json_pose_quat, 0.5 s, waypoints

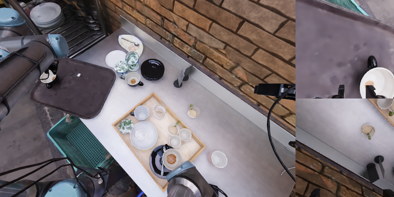R 379 -323 423, 49 -1 -87, 0 100 -1, 87. L 516 569 151, -3 17 -98, -11 98 18, 34. Camera 165 3 766, 39 5 -92, 13 -99 0
{"right": {"position": [0.379, -0.323, 0.423], "rotation": [0.251, 0.002, 0.968, -0.003], "gripper": 0.087}, "left": {"position": [0.516, 0.569, 0.151], "rotation": [0.011, 0.057, -0.994, -0.089], "gripper": 0.034}}

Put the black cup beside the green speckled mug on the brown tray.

{"left": {"position": [0.470, 0.503, 0.254], "rotation": [0.013, 0.058, -0.994, -0.089]}}
